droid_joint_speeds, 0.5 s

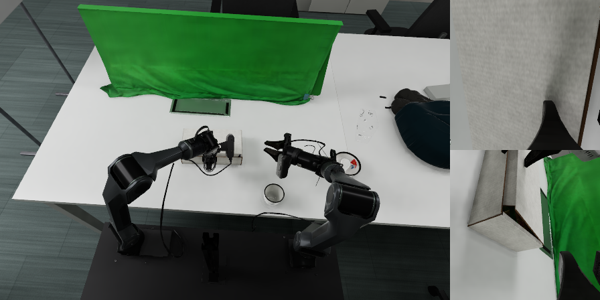R joints -11 92 -38 -87 -63 -23, 334 -165 166, 50 81 -32, 50 4 87, 22. L joints -45 106 -76 21 50 32, 335 52 91, 39 2 -92, -92 -4 -39, 42. Camera -167 -20 934, 52 2 -85, 7 -100 2

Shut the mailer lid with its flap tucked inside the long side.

[0.00, 0.00, 0.00, 0.00, 0.00, 0.00, 0.78, -0.01, 0.01, 0.09, 0.02, -0.10, -0.05, 0.47]
